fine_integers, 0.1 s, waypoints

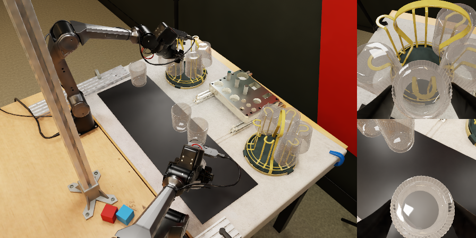R 187 -174 79, 56 34 -75, 52 -85 1, 70. L 439 273 167, 66 25 -71, 35 -94 -1, 68. Camera -220 -611 969, 41 54 -74, 79 -61 0
18708,-17394,7912,-26746,-7577,-10052,6984,43871,27305,16690,-27328,-4931,-11276,6804

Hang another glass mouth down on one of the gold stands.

18724,-17385,7912,-26659,-7628,-10026,2862,44009,26921,16071,-27437,-4612,-11372,2740
